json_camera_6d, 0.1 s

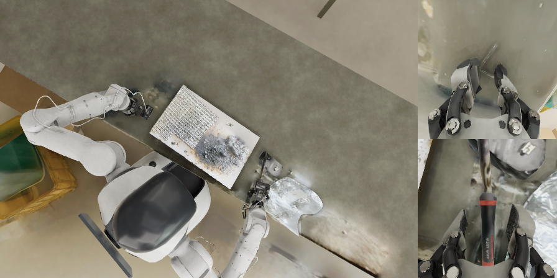R 256 237 1417, 19 -63 75, 96 27 -2, 64. L -379 -148 1460, 15 14 98, -45 89 -6, 22. Camera 1463, 1 -7 -100
{"right": {"position": [0.256, 0.237, 1.417], "rotation": [0.195, -0.728, -0.657, 0.961, 0.275, -0.019], "gripper": 0.064}, "left": {"position": [-0.379, -0.148, 1.460], "rotation": [0.880, 0.433, -0.196, -0.452, 0.890, -0.060], "gripper": 0.022}}

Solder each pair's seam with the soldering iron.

{"right": {"position": [0.256, 0.235, 1.427], "rotation": [0.200, -0.725, -0.659, 0.961, 0.276, -0.012], "gripper": 0.060}, "left": {"position": [-0.379, -0.148, 1.460], "rotation": [0.879, 0.433, -0.200, -0.452, 0.890, -0.059], "gripper": 0.000}}
